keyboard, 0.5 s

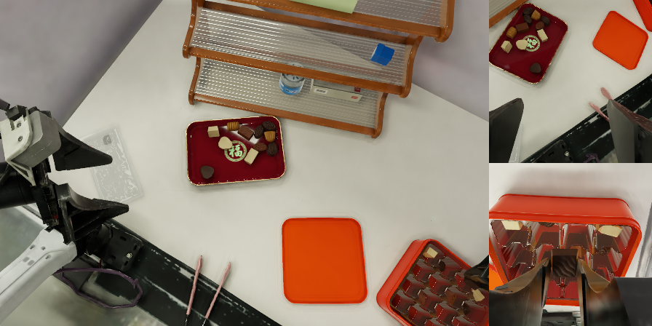R 467 661 -50, 7 99 14, 78 4 -62, 26. L -193 442 96, 84 44 33, 46 -24 -86, 86. Camera 761, 0 96 27, 100 0 0

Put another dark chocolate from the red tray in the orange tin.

R> d1 x7
